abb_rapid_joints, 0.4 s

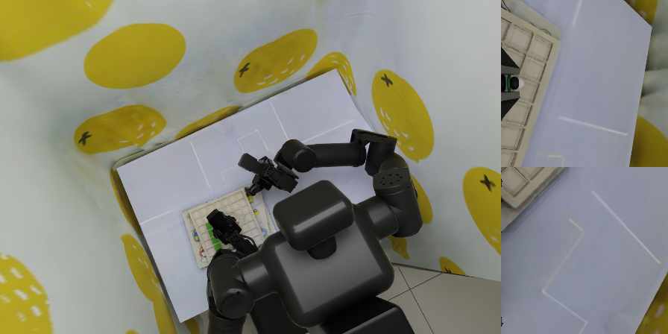R joints -32 -29 63 -120 -97 56 -70, 294 29 95, 37 29 -88, 62 -78 0, 102. L joints 51 29 -16 -146 39 24 58, 213 214 93, 66 22 -72, 32 -95 0, 16. Camera 67 142 1410, 19 -9 -98, -42 -91 0
T_ROB_R: MoveAbsJ [-31.7,-29.2,62.7,-120.0,-96.6,56.4,-70.1], vmax, fine, tool0;
T_ROB_R: g_MoveTo 102.5;
T_ROB_L: MoveAbsJ [50.6,29.2,-15.8,-146.3,39.4,24.5,58.5], vmax, fine, tool0;
T_ROB_L: g_MoveTo 16.1;

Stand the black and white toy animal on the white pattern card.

T_ROB_R: g_MoveTo 103.7;
T_ROB_L: MoveAbsJ [55.4,29.9,-20.8,-146.0,31.7,20.5,56.1], vmax, fine, tool0;
T_ROB_L: g_MoveTo 9.9;
